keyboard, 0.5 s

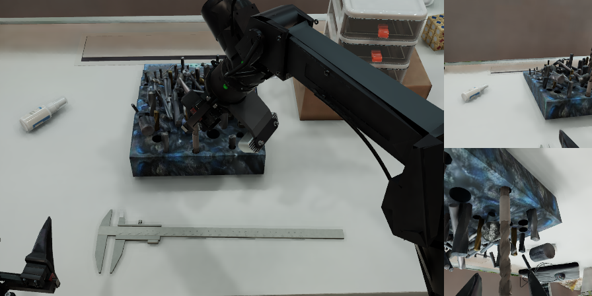R -32 559 569, -45 84 30, -56 -1 -83, 34. L -262 548 354, 12 0 99, 99 0 -12, 88. Camera 718, 0 75 66, 100 -1 0

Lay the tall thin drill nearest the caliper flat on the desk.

R> a3 f5 w2
